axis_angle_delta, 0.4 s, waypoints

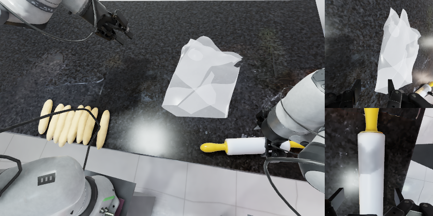R 298 -209 84, -2 2 -100, -96 -27 1, 88. L 553 314 223, 6 -57 -82, 8 -82 57, 50. Camera 78 -15 717, 39 22 -89, 24 -96 -13

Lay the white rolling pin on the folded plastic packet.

right position: 0.4 -0.1 -4.0; rotation: -0.63 -0.56 -0.55 1.5
left position: 0.0 0.0 0.0; gripper: 5.0
